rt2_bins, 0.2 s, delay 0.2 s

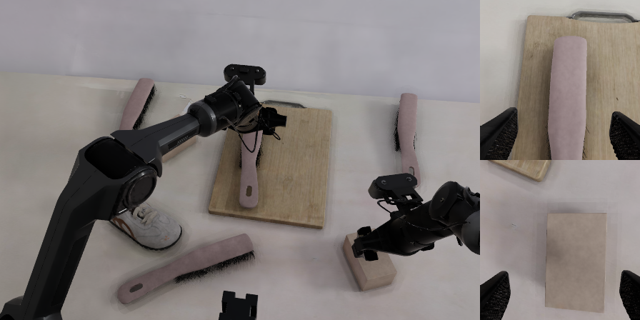R 259 -225 100, 24 29 -93, 40 -90 -18, 83. L 514 40 114, 58 -3 -82, -4 -100 2, 69. Camera -222 -38 885, 63 8 -77, 13 -99 0

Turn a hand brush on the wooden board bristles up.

0 128 128 128 128 128 128 42 128 128 129 128 128 128 81
